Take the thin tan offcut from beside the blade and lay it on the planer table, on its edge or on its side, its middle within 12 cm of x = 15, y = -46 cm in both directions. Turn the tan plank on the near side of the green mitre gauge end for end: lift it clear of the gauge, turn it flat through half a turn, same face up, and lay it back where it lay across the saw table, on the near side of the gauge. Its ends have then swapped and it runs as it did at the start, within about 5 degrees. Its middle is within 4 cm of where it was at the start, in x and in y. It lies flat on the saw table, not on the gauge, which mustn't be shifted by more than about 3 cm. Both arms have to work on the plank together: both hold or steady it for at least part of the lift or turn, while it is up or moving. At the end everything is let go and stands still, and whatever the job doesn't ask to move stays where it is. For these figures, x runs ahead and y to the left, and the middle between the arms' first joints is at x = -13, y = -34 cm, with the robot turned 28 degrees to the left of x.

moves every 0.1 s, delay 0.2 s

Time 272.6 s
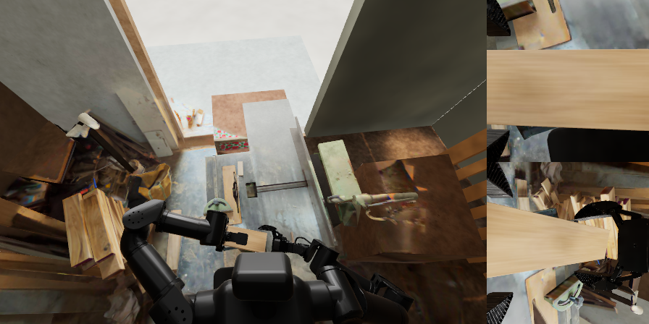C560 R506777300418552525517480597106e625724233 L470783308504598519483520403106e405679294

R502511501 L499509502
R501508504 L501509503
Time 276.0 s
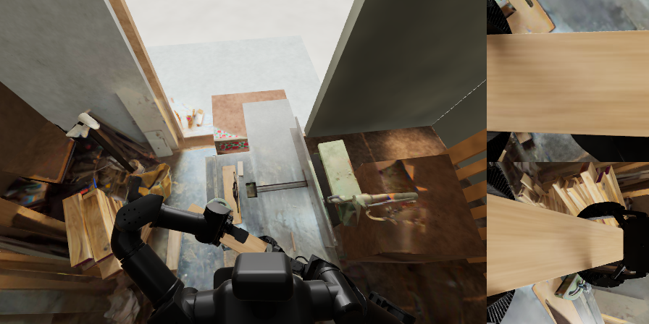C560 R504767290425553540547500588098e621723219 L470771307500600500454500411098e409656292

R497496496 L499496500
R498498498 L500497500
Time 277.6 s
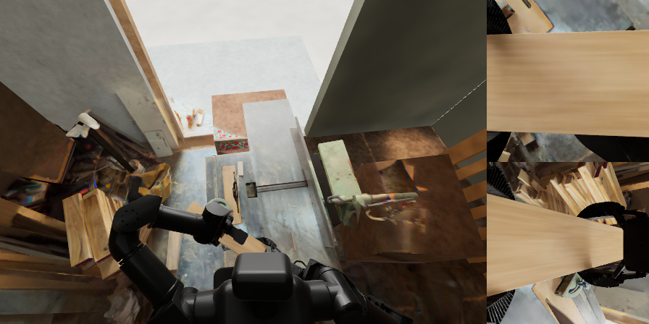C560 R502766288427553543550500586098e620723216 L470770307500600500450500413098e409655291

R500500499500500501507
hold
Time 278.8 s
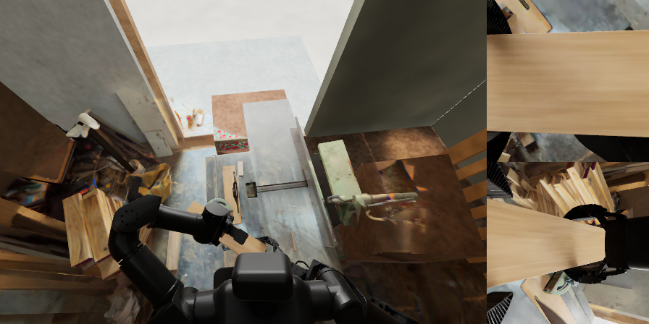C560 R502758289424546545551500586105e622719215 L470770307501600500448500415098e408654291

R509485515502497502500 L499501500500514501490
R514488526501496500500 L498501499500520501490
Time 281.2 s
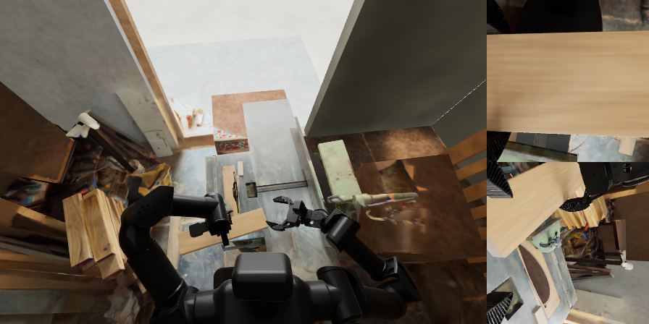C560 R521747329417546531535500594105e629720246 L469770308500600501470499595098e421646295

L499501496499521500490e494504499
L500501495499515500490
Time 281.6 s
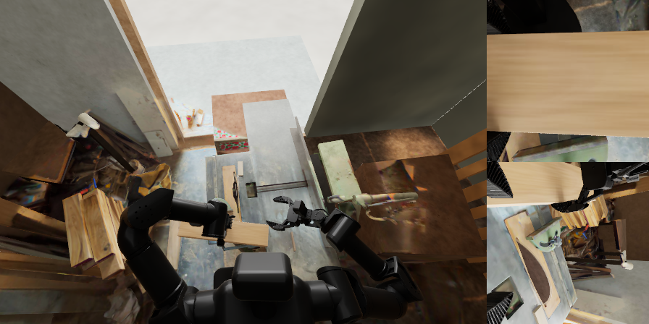C560 R521747330417546531535500594105e629719246 L470770308500600500510500600098e419646294

L499519501
L498530499
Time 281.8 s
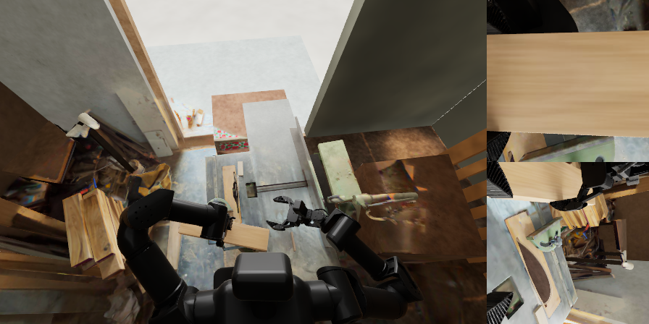C560 R521747330417547531535500594105e629719246 L470770308500600500518500598098e419647294

L499536499
L498529497
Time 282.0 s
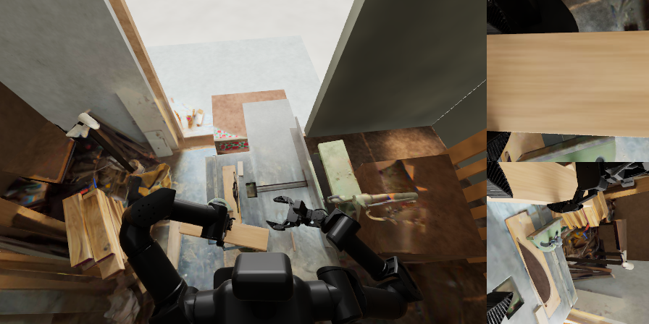C560 R521747330417547531535500594105e629719246 L470774308501600501518499598098e420649296

L498530495
L499535497
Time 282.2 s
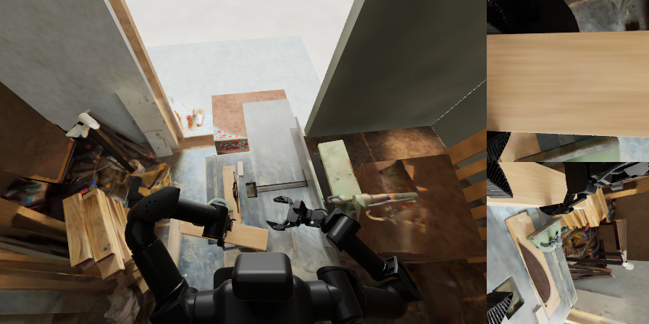C560 R521747330417547531535500594105e629719246 L470781309501600501518499598098e421654299

L498525496
L499514495
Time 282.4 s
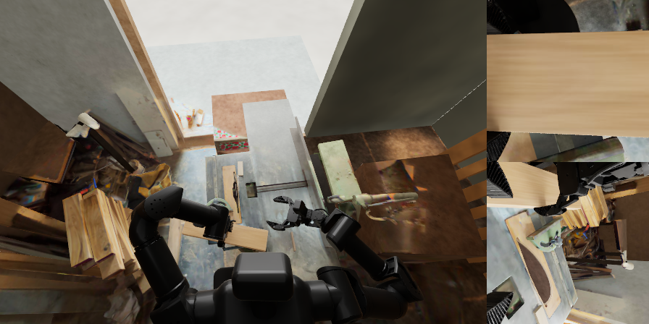C560 R521747330417547531535500594105e629719246 L470787309501600501518499598098e422658301

L500511498
L499508498499501501514
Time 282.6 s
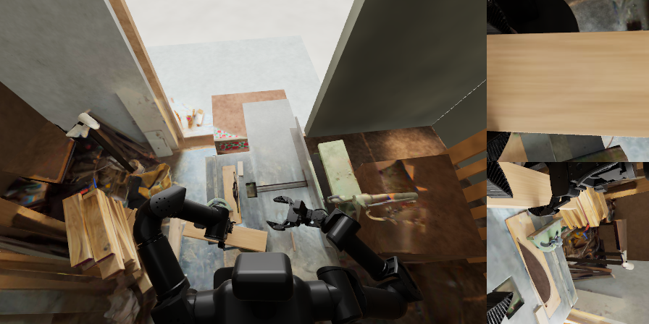C560 R521747330417547531535500594105e629719246 L470791308500600500518500598098e423662302

L498504497499500501509
L499502497500500500507
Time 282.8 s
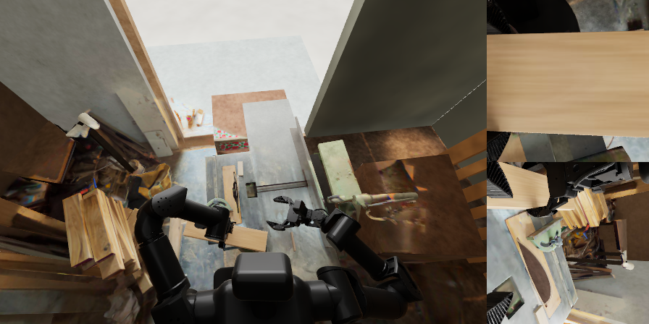C560 R522747330417547531535500594105e629719246 L470792309500600500518499598098e423663303

L498502497
L498494496
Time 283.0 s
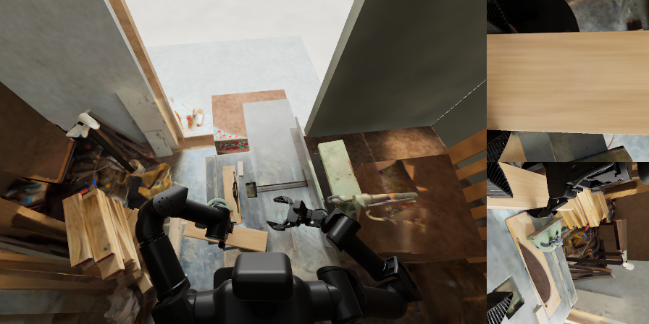C560 R522747330417547531535500594105e629719246 L470792309500600500518500598101e424663303

L498487496
L498479497
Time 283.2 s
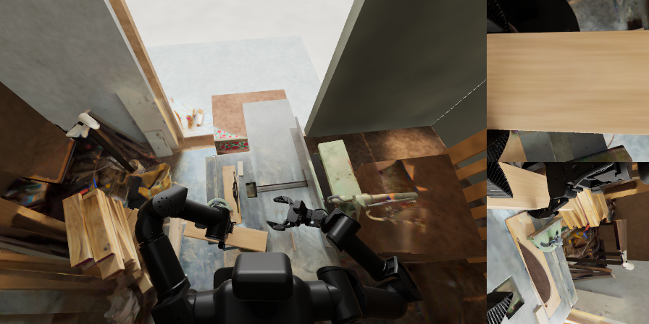C560 R522747330417547531535500594105e629719246 L470792309501600501518499598106e423662303

L498476497
L498478498
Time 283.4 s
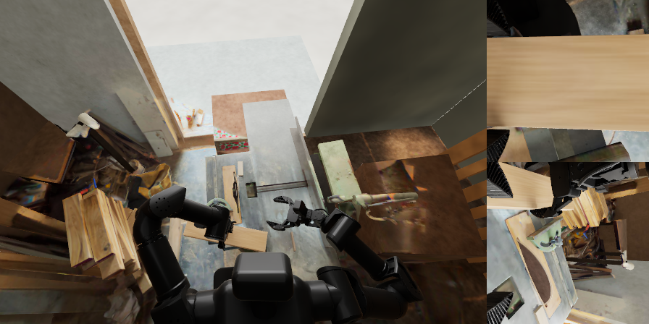C560 R522747330417547531535500594105e629719246 L470788309501600501518499598106e423660302

L498483498
L498491497
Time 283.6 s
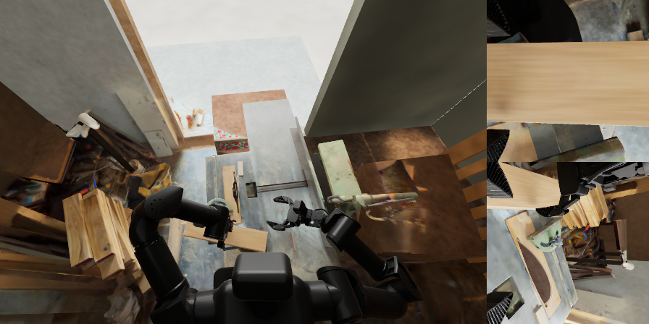C560 R522747330417547531535500594105e629719246 L470783309501600501518499598106e422656300

L498493497
L497493496
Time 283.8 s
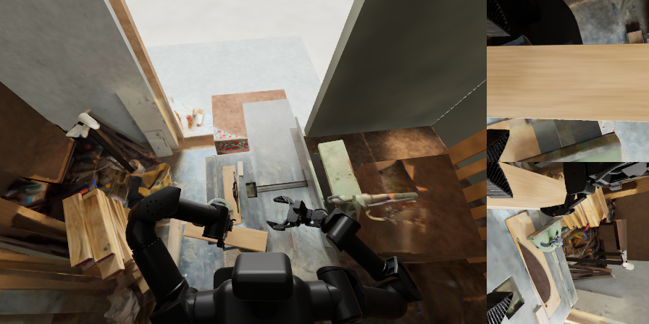C560 R522747330417547531535500594105e629719246 L471780309501600501518499598106e421653299

L498493497
L498494497
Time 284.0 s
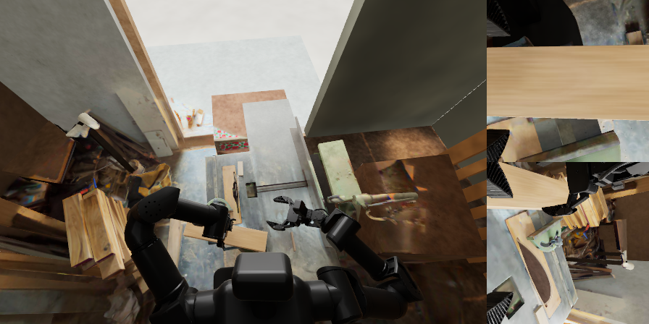C560 R522747330417547531535500594105e629719246 L470778309501600501518499598106e421652298

L498495497
L497495497
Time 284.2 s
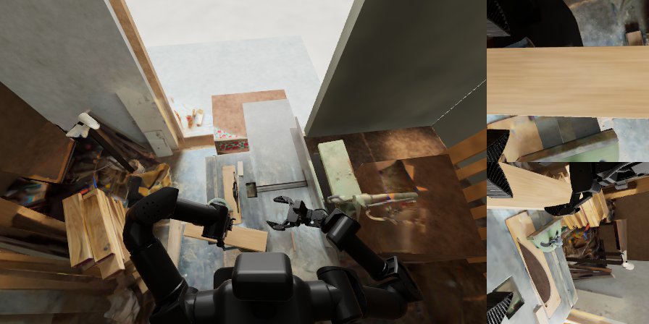C560 R522747330417547531535500594105e629719246 L471776309501600501518499598106e420651297

L497495496
L498497496
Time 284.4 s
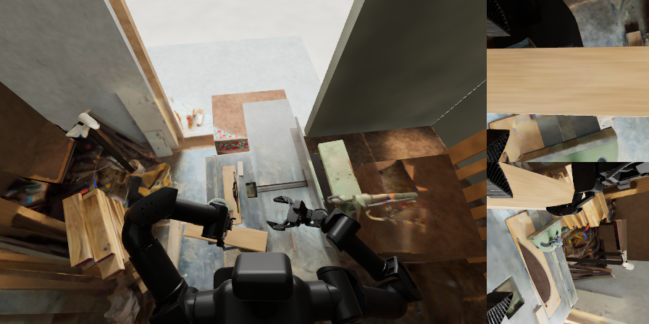C560 R522747330417547531535500594105e629719246 L471775309501600501518499598106e420650296

L498500497
L498501497
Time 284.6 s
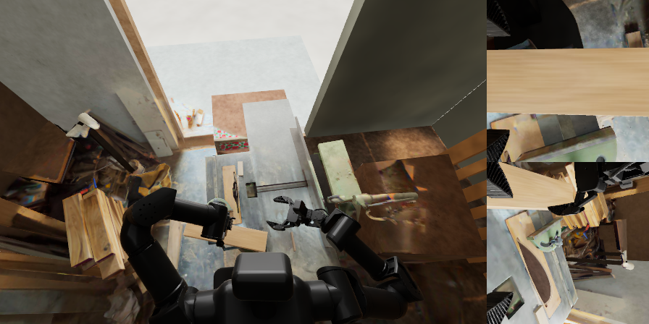C560 R522747330417547531535500594105e629719246 L470774309501600501518499598106e420649296

L498502497
L498502497
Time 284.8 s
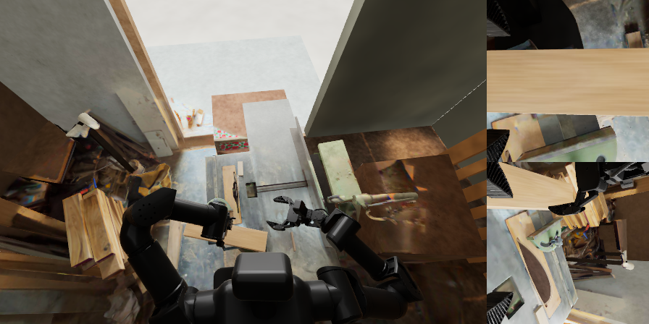C560 R522747330417547531535500594105e629719246 L470773309501600501518499598106e420648296

L497502497
L497502497
L498502497
L498503496
L498503496
L498503496
L498503496
L497503496
L498502497
L499501498
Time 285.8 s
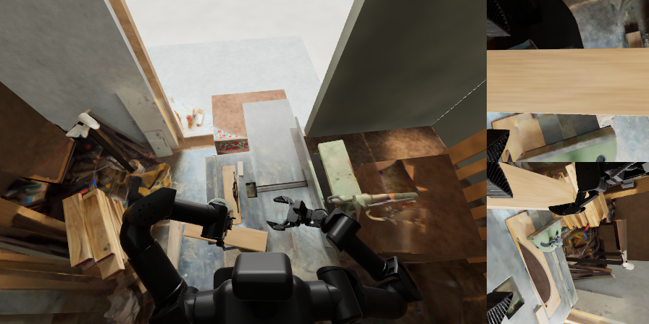C560 R522747330417547531535500594105e629719246 L470773309501600501518499598106e420648296

L499501498
L499501498
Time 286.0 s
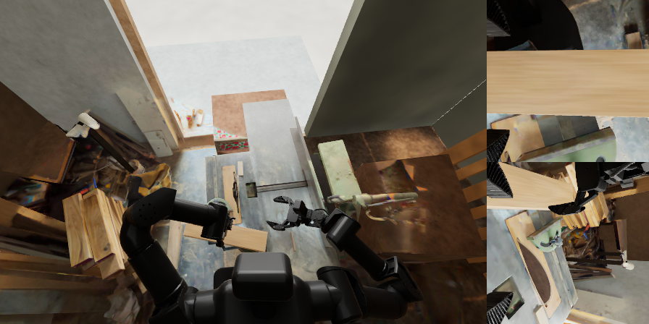C560 R522747330417547531535500594105e629719246 L470773309501600501518499598106e420648296

L499501498
hold
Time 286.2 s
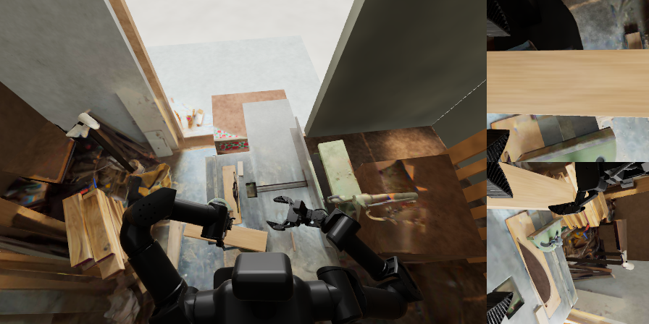C560 R522747330417547531535500594105e629719246 L470773308500600501518499598106e420648296

hold
hold
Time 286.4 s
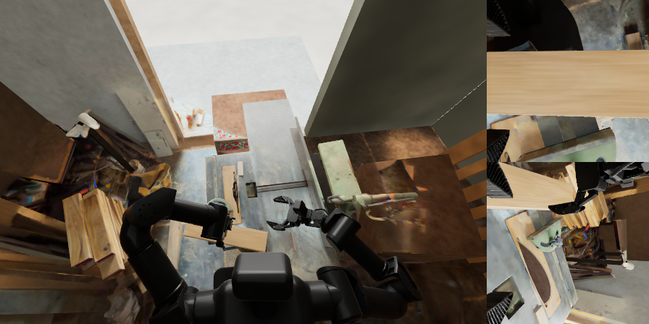C560 R522747330417547531535500594105e629719246 L470773308500600501518499598106e420649296

hold
hold
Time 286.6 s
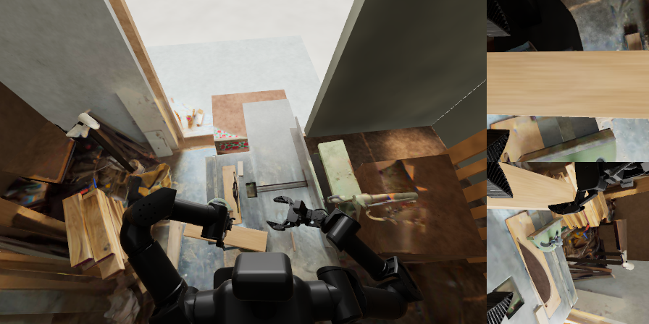C560 R522747330417547531535500594105e629719246 L470773308500600500518499598106e420649296

hold
hold
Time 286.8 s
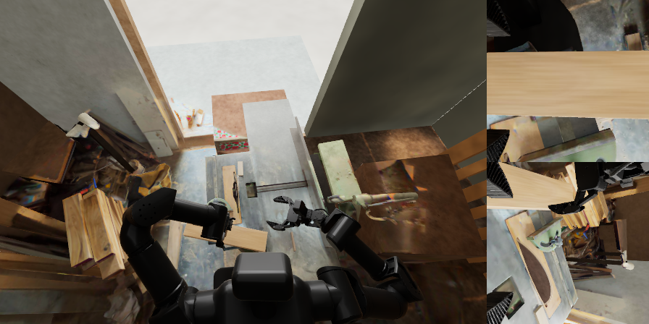C560 R522747330417547531535500594105e629719246 L470773308500600500518500598106e420649296

hold
hold
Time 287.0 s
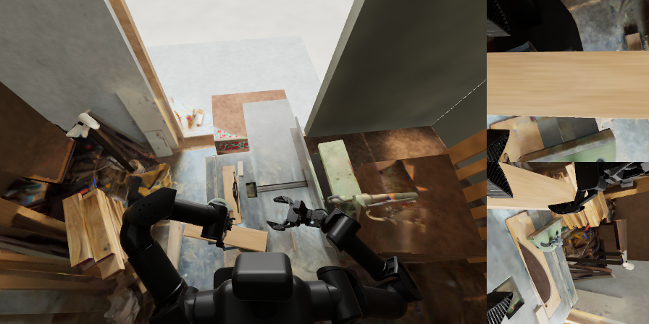C560 R522747330417547531535500594105e629719246 L470773308500600500518500598106e420649296

done
